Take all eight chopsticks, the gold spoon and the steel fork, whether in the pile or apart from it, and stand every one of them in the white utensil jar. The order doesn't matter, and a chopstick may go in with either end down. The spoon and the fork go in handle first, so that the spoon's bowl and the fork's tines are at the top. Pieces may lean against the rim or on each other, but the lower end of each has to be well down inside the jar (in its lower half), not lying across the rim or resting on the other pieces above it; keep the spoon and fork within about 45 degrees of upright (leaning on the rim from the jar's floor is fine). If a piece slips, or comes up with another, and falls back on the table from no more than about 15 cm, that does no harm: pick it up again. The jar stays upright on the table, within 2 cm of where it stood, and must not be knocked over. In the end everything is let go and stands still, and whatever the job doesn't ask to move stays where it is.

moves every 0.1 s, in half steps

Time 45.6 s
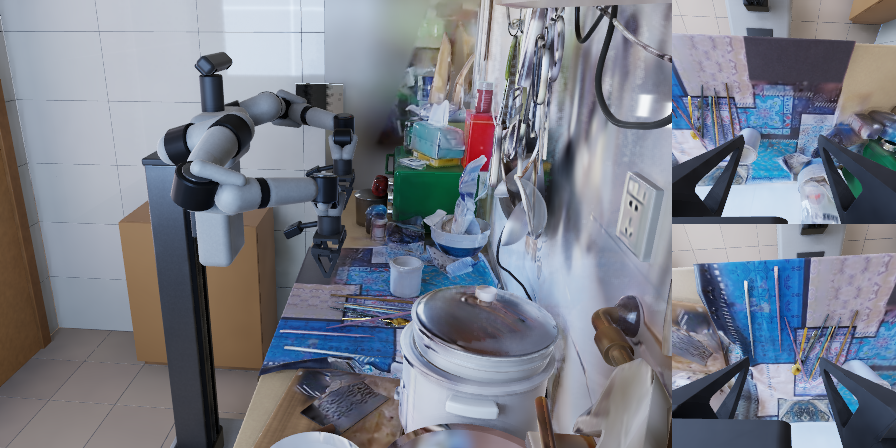C520 R494647578500600498513502599089e430577525 L503635670502600500507500600089e449571736

R495516497500500500460
R488532497500500500460 L503500504
R470570493501500503460 L503500504
R461596488502498501471
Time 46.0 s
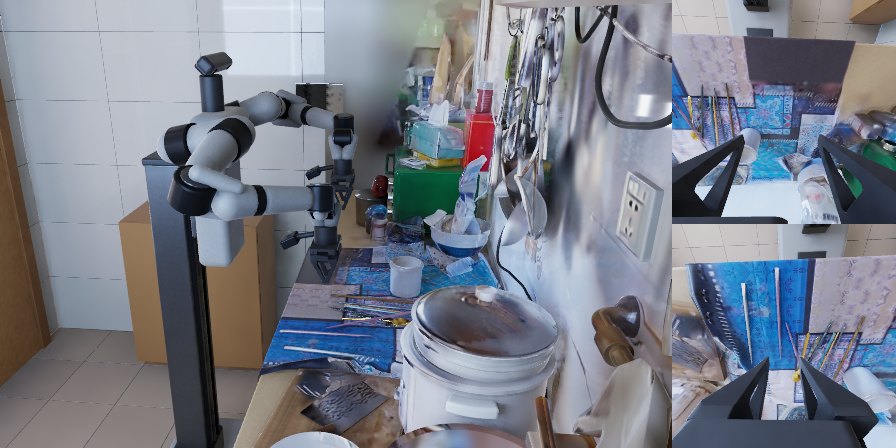C520 R491656577501600499511501599033e428580525 L503635670502600500507500600089e449571736

R450614485501500503487e478530501
R449614487503500504500e479534503
R460600490
R471592486
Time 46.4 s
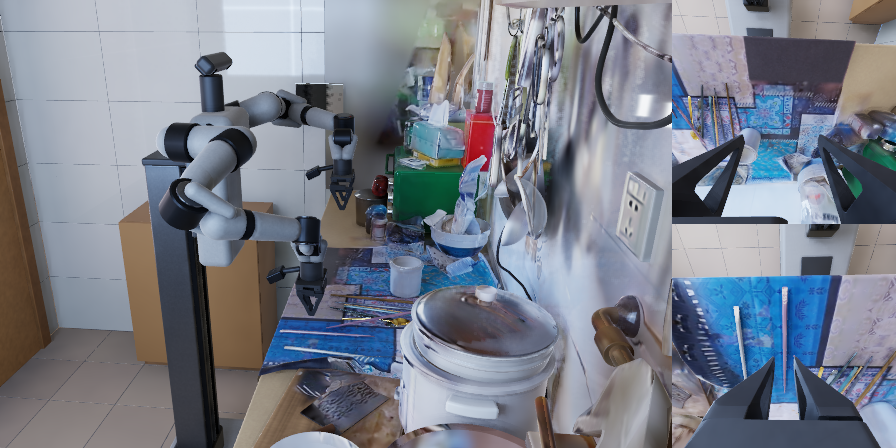C520 R483677574500600499510501599024e424587525 L503635670502600500507500600089e449571736

R487560500
R495540502
R501518503
R502508501
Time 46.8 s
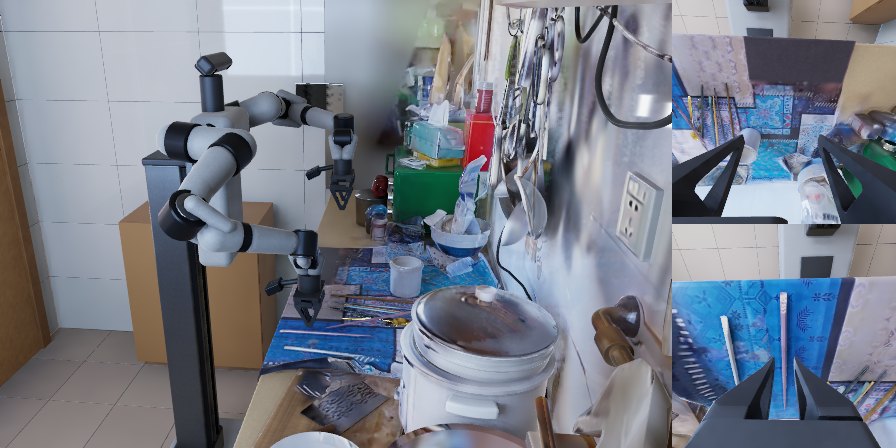C520 R482683575500600500511500599024e423593527 L503635670502600500507500600089e449571736

R500504500
R499504497
R499504497
R499504497
R499504497
hold
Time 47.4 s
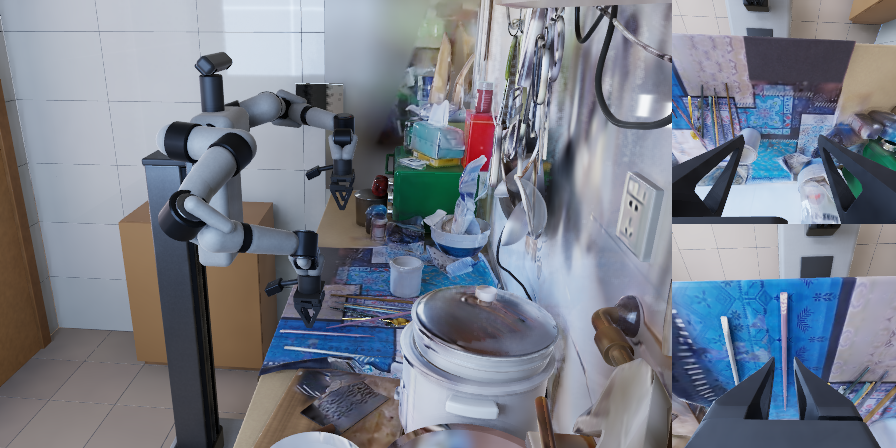C520 R482683575500600500511500599024e423594527 L503635670502600500507500600089e449571736

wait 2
R502512501500498500500
R503524499
R499526502
R498522504
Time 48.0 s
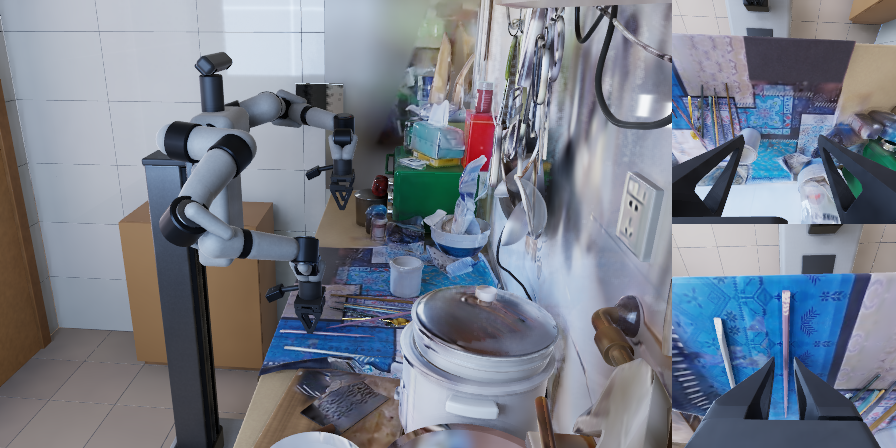C520 R482688574500600499510500599024e423597528 L503635670502600500507500600089e449571736

R501516503
R499512502
R499506502
R499504502
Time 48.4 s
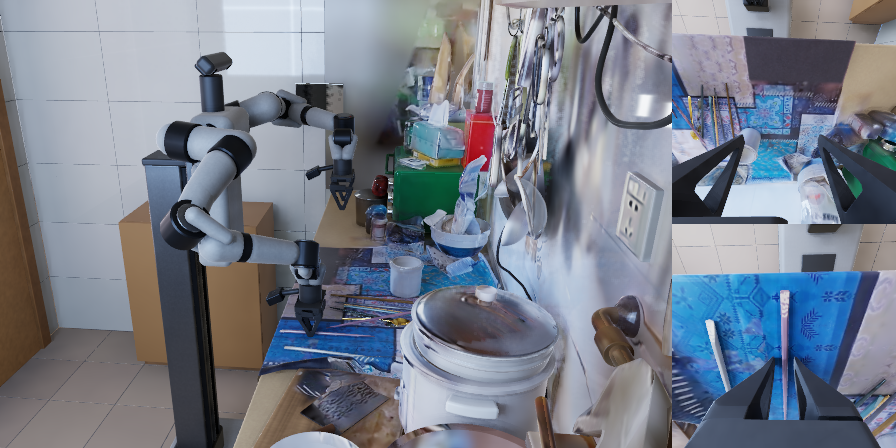C520 R482690574500600500510500599024e422599529 L503635670502600500507500600089e449571736

R500504500500498500475
R500504500500500500475
R500504500500500500489
R496500503500502500495
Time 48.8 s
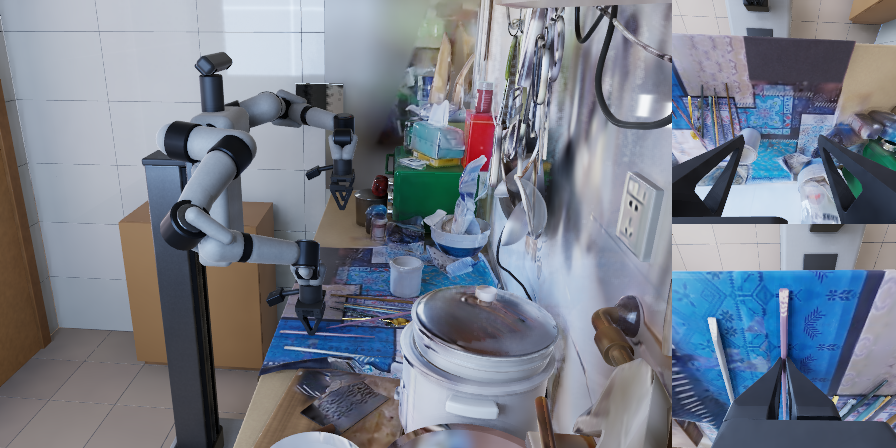C520 R483690574500600499509501600006e422599529 L503635670502600500507500600089e449571736

R497498501500502500495e503494499
R497498501500502500495
hold
hold
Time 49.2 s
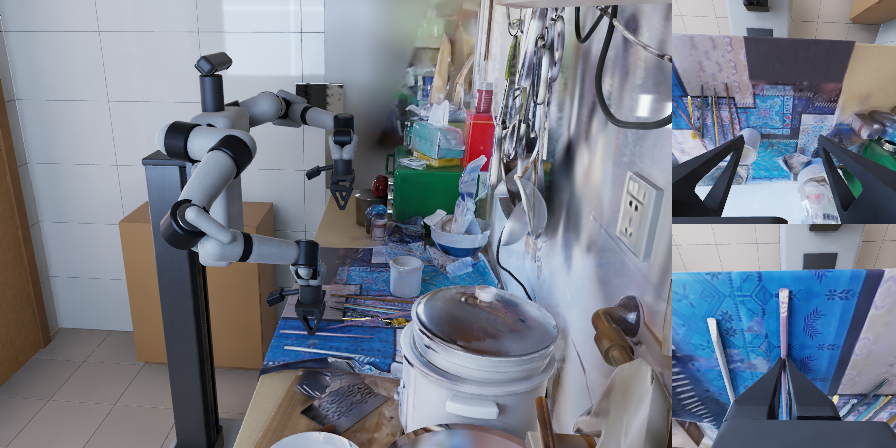C520 R483690574501600499510501600006e423598529 L503635670502600500507500600089e449571736

hold
R497486501
R497472501
R517442517506508505495
R537420529513518510495
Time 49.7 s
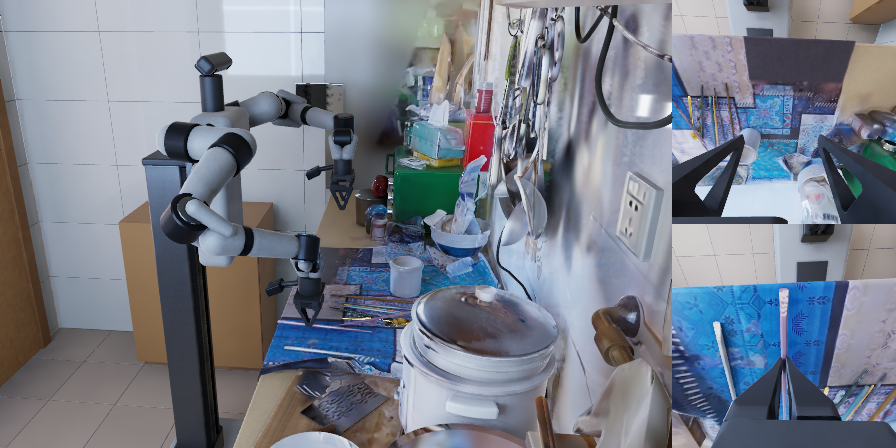C520 R482682577495600504514496599006e424595528 L503635670502600500507500600089e449571736

R565404546520528514495
R575402557525534518495
R578402570530536521495
R581404573530538521495
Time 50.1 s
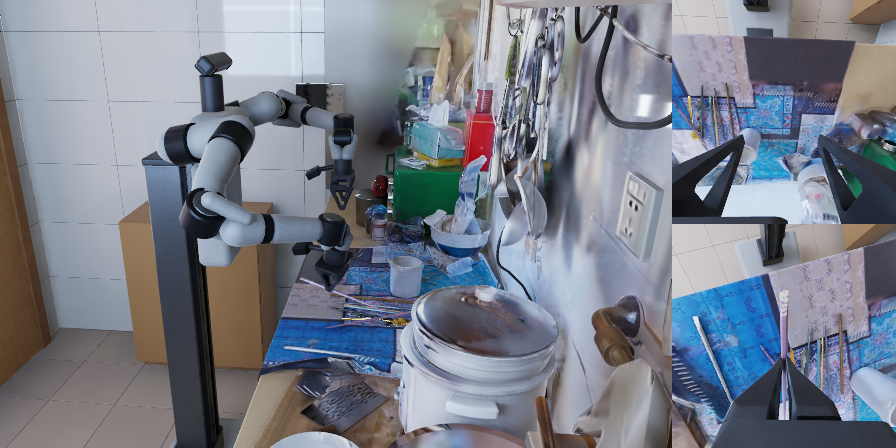C520 R495663590484595526540482590006e433593530 L503635670502600500507500600089e449571736

R580408575529538523495
R578408579533538524495
R580412579533540524495e556496526
R580414579532540526495e556494526
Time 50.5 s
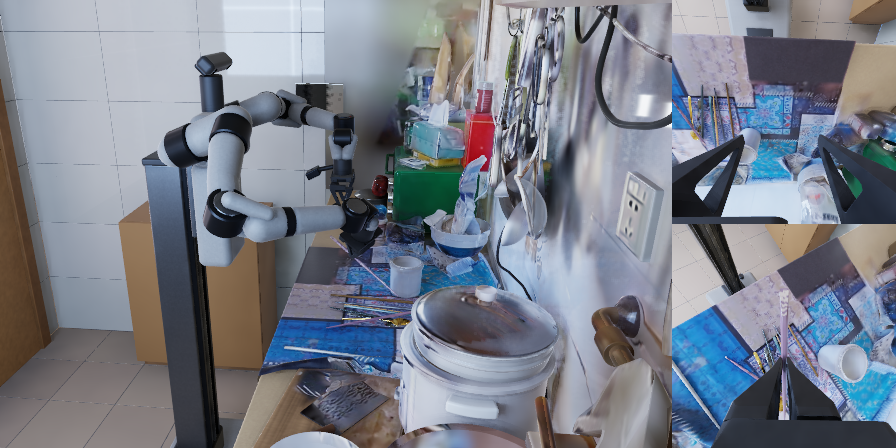C520 R510646605478582552569475568006e444594534 L503635670502600500507500600089e449571736

R583412583535540525495
R585414588536542526495
R586424589538544527495
R588426590538546527495
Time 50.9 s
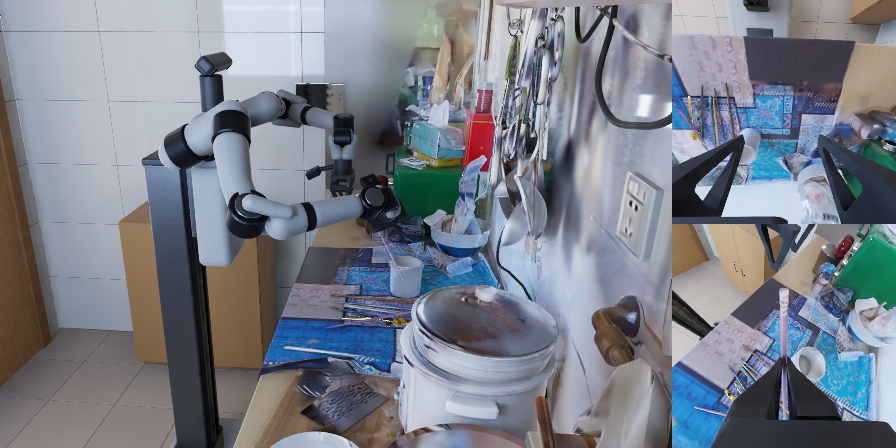C520 R527632622484561577591479536006e453598542 L503635670502600500507500600089e449571736

R589434593540546528495
R590438595542546528495
R580454584536540526495
R565464573532534522495
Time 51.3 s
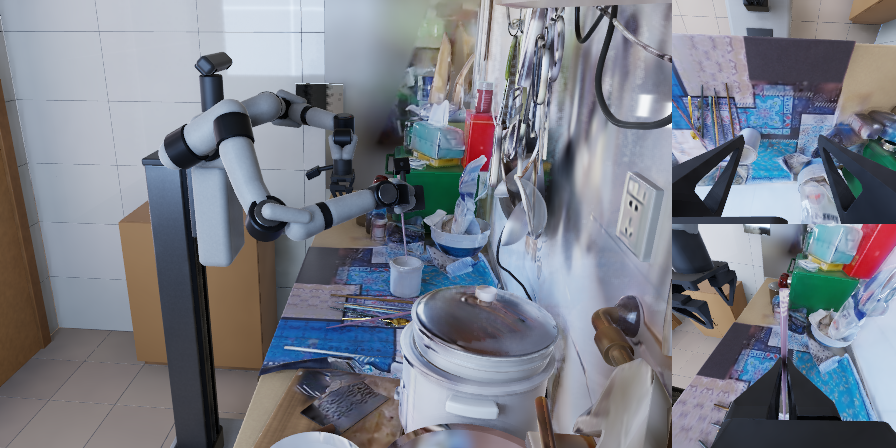C520 R544622639502538592600493501006e461604553 L503635670502600500507500600089e449571736

R544492547522524515495
R527516528515514509495
R514546504508506506495
R503566493
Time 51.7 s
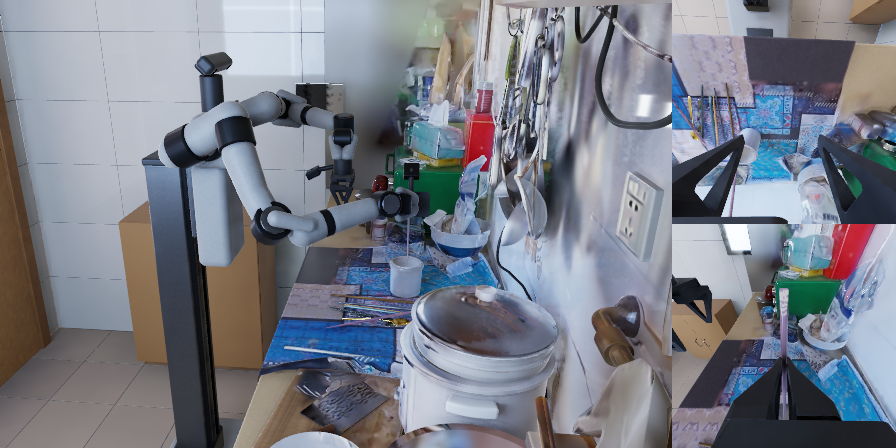C520 R549627644509530595600500491006e462610559 L503635670502600500507500600089e449571736

R499576488
R496576489
R497564492
R498552495
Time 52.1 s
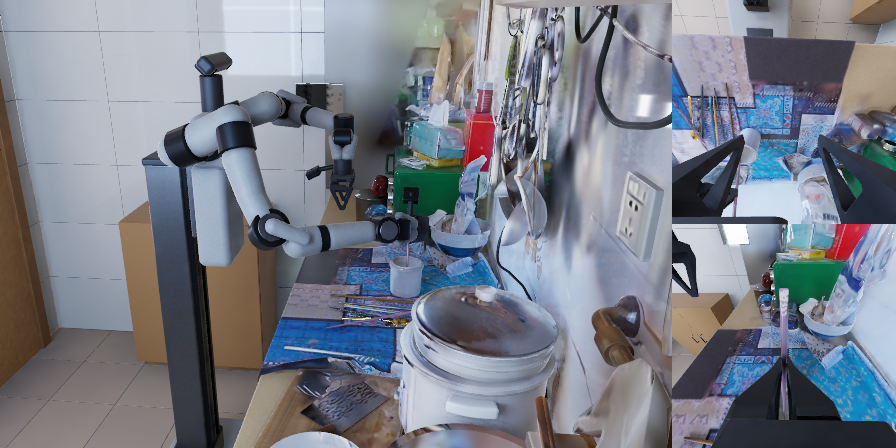C520 R549641641509530595600500490006e460614561 L503635670502600500507500600089e449571736

R498532499
R500516500
hold
R503496499
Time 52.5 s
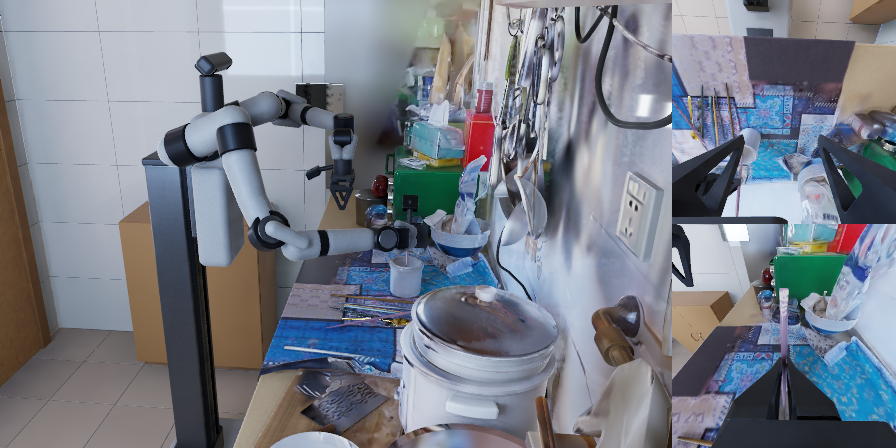C520 R549646641509530595600500491006e460615563 L503635670502600500507500600089e449571736

R503496499
R503496499
hold
hold
